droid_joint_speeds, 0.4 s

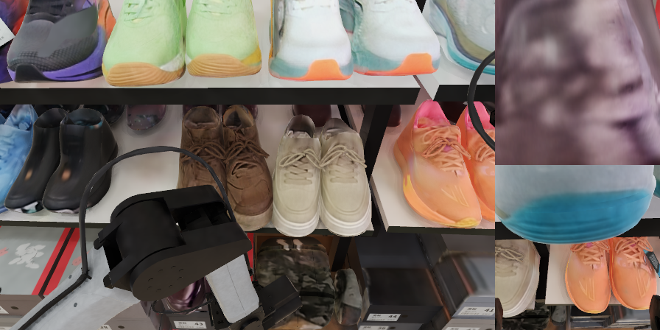R joints -18 51 65 -49 -15 -9, 274 -352 301, 83 1 -56, 0 -100 -1, 98. L joints -60 151 68 1 -44 -73, 287 49 -184, 65 25 -72, 31 -95 -6, 64. Camera -75 -16 546, 73 4 -68, 3 -100 -2

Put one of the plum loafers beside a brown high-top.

[0.00, 0.00, 0.00, 0.00, 0.00, 0.00, 0.00, 0.00, 0.00, 0.01, -0.01, 0.00, 0.00, 0.76]
